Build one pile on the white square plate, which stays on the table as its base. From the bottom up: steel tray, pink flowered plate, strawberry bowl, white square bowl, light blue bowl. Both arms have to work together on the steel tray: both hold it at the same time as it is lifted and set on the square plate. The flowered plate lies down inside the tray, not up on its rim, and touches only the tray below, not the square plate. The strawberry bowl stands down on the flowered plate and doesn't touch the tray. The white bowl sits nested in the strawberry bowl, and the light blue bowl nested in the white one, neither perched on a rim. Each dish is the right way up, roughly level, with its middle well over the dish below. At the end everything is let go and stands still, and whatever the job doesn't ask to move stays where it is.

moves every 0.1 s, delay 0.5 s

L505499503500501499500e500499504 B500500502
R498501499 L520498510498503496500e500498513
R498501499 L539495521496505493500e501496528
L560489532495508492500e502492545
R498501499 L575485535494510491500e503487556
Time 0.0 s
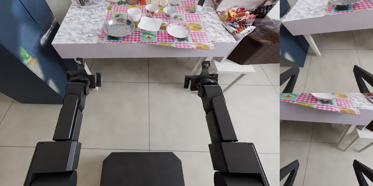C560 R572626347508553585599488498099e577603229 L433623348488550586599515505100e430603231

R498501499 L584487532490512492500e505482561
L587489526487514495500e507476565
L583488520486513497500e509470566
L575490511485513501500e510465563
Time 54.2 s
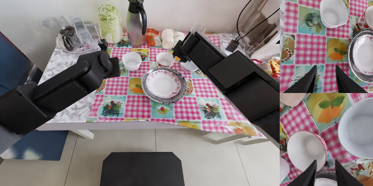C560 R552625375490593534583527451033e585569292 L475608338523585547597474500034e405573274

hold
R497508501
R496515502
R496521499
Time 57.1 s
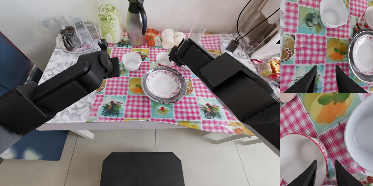C560 R550635378492593535584525451033e579571293 L475608338523585547597474500034e405573274

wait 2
R500499501501499500467
R500499501501499500467
R501500500500500500480
R502501500
R502501500
R502501499
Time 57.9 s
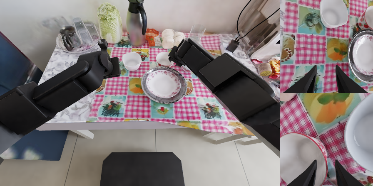C560 R550635378492593535584525452020e579571293 L475608338523585547597474500034e405573274

R502499503
R502497507
R504488513
R505479517
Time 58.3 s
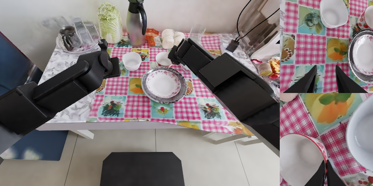C560 R549634378492593536584526452003e579571293 L475608338523585547597474500034e405573274

R503461514501498499497
R499445510503494499497
R495438499506490499497
R502439490506490498497
R499454480505489499497
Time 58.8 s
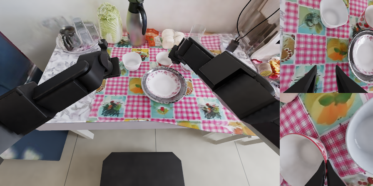C560 R551634379491594533583525451003e580569295 L475608338523585547597474500034e405573274

R494469473504490499497
R491480471503491499497
R491489468503491499497
R494490467503491499497
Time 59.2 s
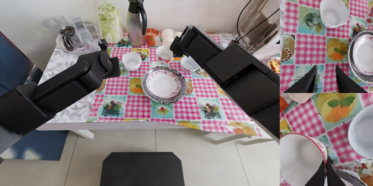C560 R549616376487594531587526458003e586566294 L475608338523585547597474500034e405573274

R495491469503492499497
R496497469503492499497
R494502467503491500497
R495504468502492500497
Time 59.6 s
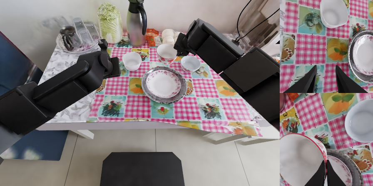C560 R547610365484594531591526468003e596566289 L475608338523585547597474500034e405573274

R497509475502494499497
R497509484502495499497
R498509488502496499497
R500507492502496499497
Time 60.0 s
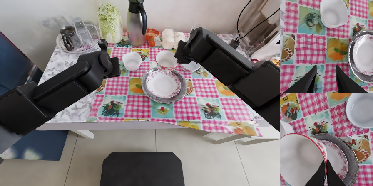C560 R545610352480593530594527477003e602569283 L475608338523585547597474500034e405573274

R502505493501497499497
R502502496
R501501499
R501502501
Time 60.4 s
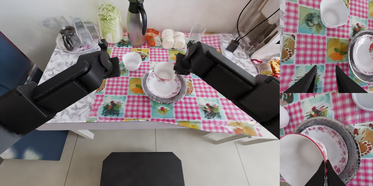C560 R543616343479593529595527483003e604573277 L475608338523585547597474500034e405573274

R501504500502498499497
R501506500
R503506500
R503504501
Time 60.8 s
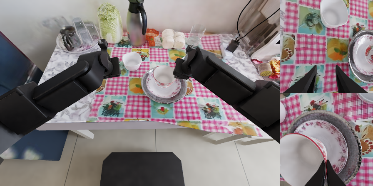C560 R544619341478593528595527485003e605575275 L475608338523585547597474500034e405573274

R503501502
R502499503
R502499503
R502499503
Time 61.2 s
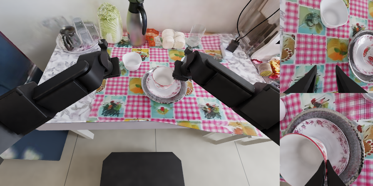C560 R543621340478593529596527488003e605575274 L475608338523585547597474500034e405573274

R502498503
R501499502
R501498502
R501498502
R501498502
R501498502
R501498502
R500498502
R500498502
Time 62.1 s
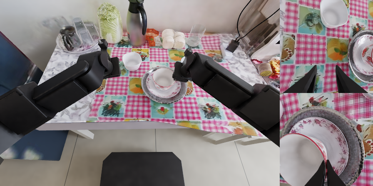C560 R544622340478593529596526487003e605576273 L475608338523585547597474500034e405573274

R500498501
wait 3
R500502499
R500506499
R499507498499500501497
R499510496
R498511495
R499512494
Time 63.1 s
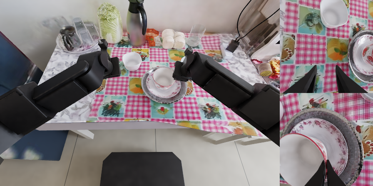C560 R544622340479593530596526487003e605576273 L475608338523585547597474500034e405573274

R499512494
R498512495
R497508496
R496509496
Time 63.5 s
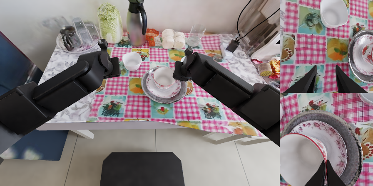C560 R544623341479593531596525488003e605576273 L475608338523585547597474500034e405573274

R496511495
R496511494497500502497
R495510493497500501497
R496510492497501501497
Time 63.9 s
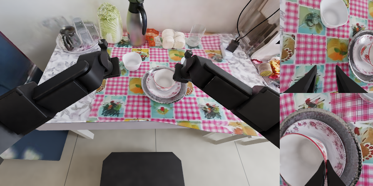C560 R545626341480593531596525488003e605577272 L475608338523585547597474500034e405573274

R495510492497500501497
R494510492497500501497
R495510492497500501497
R500500500500500500497
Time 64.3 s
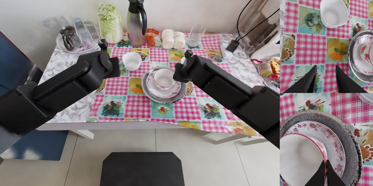C560 R545626342479593532596525488003e605577272 L475608338523585547597474500034e405573274

R500500500
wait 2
R499501499500500500523
R499501499500500500523
R499501499499500500519
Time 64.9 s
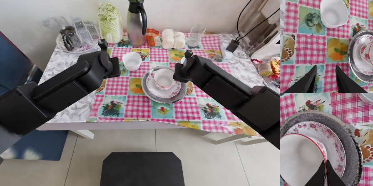C560 R545626342479593532596526488003e605577272 L475608338523585547597474500034e405573274

hold
hold
hold
hold
R501494499 L500502510500498500500
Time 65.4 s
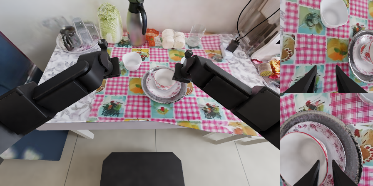C560 R545626342479592532596526488025e605577272 L475608338523585547597474500034e405573274

R502488499 L500505520500495500500
R508481500 L500509532500493500500
R512475501 L505510539500492500500
R519472503503499500500 L505511539499492500500
R530475501503500499500 L503512539499492500500
R535478497 L501513539499491500500
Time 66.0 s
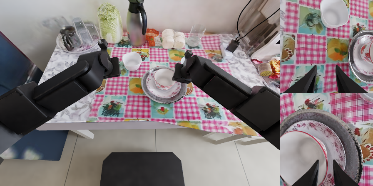C560 R545626341479593529596526487025e605577272 L473609341520585548597475503034e407573276

R539481495 L502515538498491500500
R540483493502500500506 L504516537498491500500
R539487489501500500506 L503517536498491500500
R540487490 L503518534498491500500
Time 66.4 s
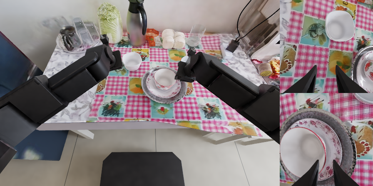C560 R549620339479593529596526488025e610574271 L474612355515585551596476511034e414574281

R538486491 L501516525498493500500
R533486493 L502513516498495499500
R528488493 L502510510498496499500
R522490494 L504508508498497500500
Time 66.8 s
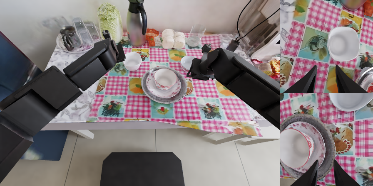C560 R563615337478593531596526488030e619568265 L474617369509585552595476522034e423573287

R519491495 L508504507
R513493497 L508502505
R511493498 L506502502
R510493497 L506501501
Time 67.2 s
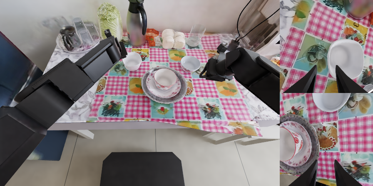C560 R575612335479593531596526488030e627564258 L473622376505586552593477529034e430573291

R513493496 L507500501
R513493497 L507500501
R512492497 L507500501
R511493497 L506499501
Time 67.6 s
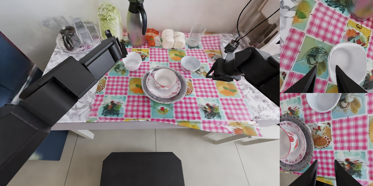C560 R579611334478593531596526488030e630562255 L473624378503586551593478530034e432572292

R510494497 L503499500
R507494498
R504495499
R504495499
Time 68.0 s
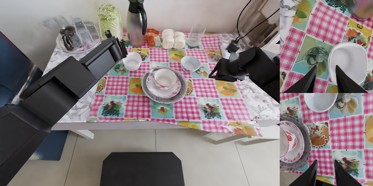C560 R582610333478593531596526488030e631560253 L474624378504586551593478530034e433572292

R504495499
R503496499
R501498499
hold
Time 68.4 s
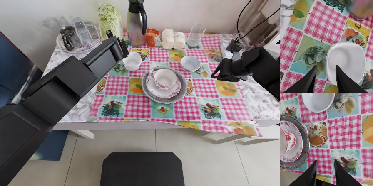C560 R584609332478593531596526488030e632559252 L475624378504586551593477530034e433572292

hold
hold
hold
L502509501
L503516501
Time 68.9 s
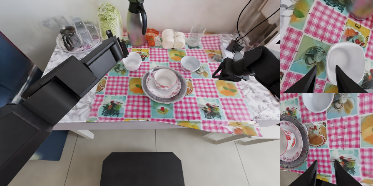C560 R584609332479593531596526488030e632559252 L475624378504586551593477530034e434572292

L503521499
L501514498
L499514497
L499514497
L500516496
L501516495
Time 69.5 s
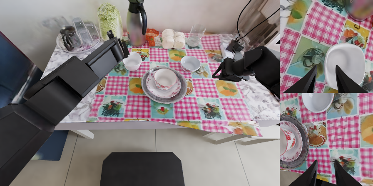C560 R584608332479593531596526488030e633559252 L476626380505585553593476529034e435573292

L501516495
L501516495
L501515495
L500512495
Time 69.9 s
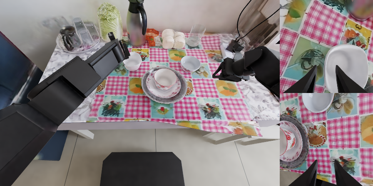C560 R584608332479593531596526488030e633559252 L476628381505585553593477529034e437573293

L499510495
L499508495
L499507495
L500507495
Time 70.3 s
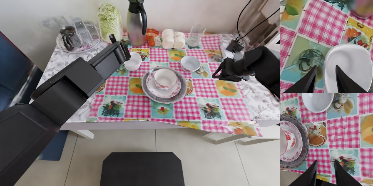C560 R584608332479593531596526488030e633559252 L477631381505585553593477530034e438573293

L500507495
L500505496
L500503498
hold
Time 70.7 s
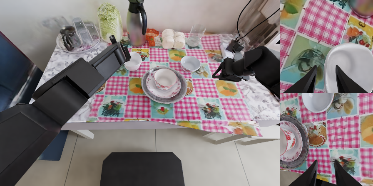C560 R584608332479593531596526488030e633559252 L477632381504585552593477530034e439574292

hold
hold
hold
L500500500500499500467
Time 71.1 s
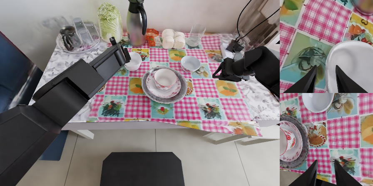C560 R584608332479593531596526488030e633559252 L477634379504586551593477530034e439574292

L500500500500500500467
L500500499500500499480
hold
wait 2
L498494500
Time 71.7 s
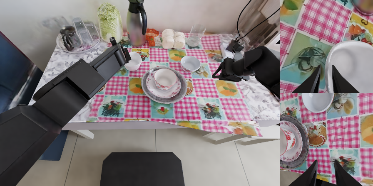C560 R584608332479593531596526488030e633559252 L477634379504586551593477530005e439574292

L499489500
L503472500501502500497
L503456503503505500497
L510444502505510501497
L516438499506512501497
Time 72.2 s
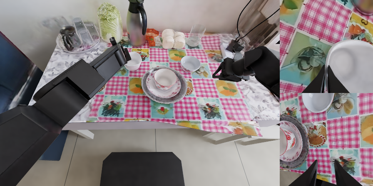C560 R584608332479593531596526488030e633559252 L477634379504586551592477531005e439574292

L529438495507515500497
L537443489507515499497
L536457485506514500497
L532466485505512500497
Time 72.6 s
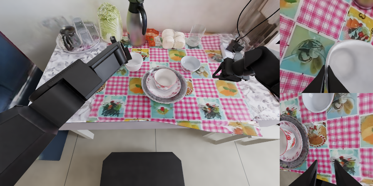C560 R584608332479593531596526488030e633559252 L479628374507589546593478528005e436573292

L524471488505510501497
L524473489505510500497
L528474487505510500497
L528476487504509500497
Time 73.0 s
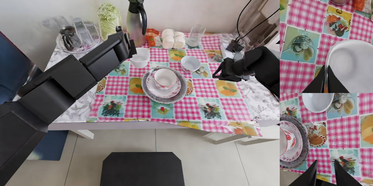C560 R584608332479593531596526488030e633559252 L491613368517587546596476511005e432570293

L531479486504510500497
L535480485505511499497
L537482484505511499497
L533489486504510499497
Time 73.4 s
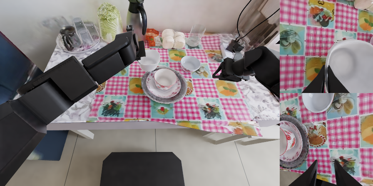C560 R584608332479593531596526488030e633559252 L500609360522587544597476499005e433570294

L526495489503508499497
L520499491502506499497
L517498493502505499497
L515500493502505499497
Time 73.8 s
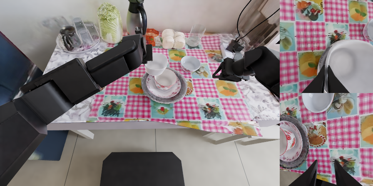C560 R584608332479593531596526488030e633559252 L510607353526587542597477488005e435570295

L512497496502504500497
L508498498
L507499500
L507501500
